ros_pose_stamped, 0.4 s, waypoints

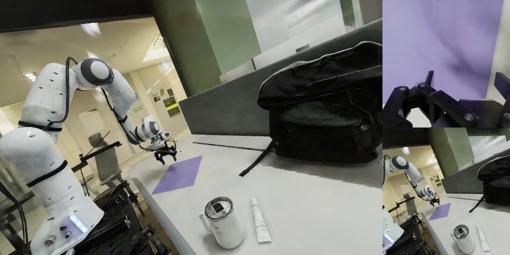R 471 276 57, 2 -2 -100, -70 72 -3, 88. Camera 191 -698 419, 47 86 -19, 77 -51 -38
pose: {position: {x: 0.4710, y: 0.2756, z: 0.0568}, orientation: {x: -0.376, y: 0.926, z: -0.012, w: 0.006}}
gripper: {position: 0.0881}

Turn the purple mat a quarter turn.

pose: {position: {x: 0.4833, y: 0.3378, z: 0.0453}, orientation: {x: -0.372, y: 0.928, z: -0.024, w: 0.008}}
gripper: {position: 0.0884}
